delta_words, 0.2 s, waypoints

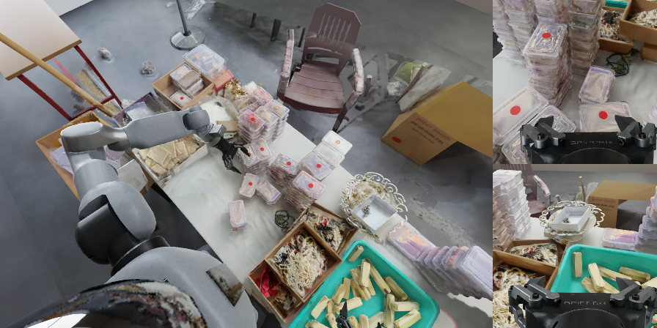R 353 818 -120, 41 58 70, 85 2 -52, 102. L -4 917 415, 63 72 -28, -41 0 -91, 91. Camera 1067, 0 91 42, 100 0 0

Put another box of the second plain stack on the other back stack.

L right 23 down 11 near 24 cw 3 open 1
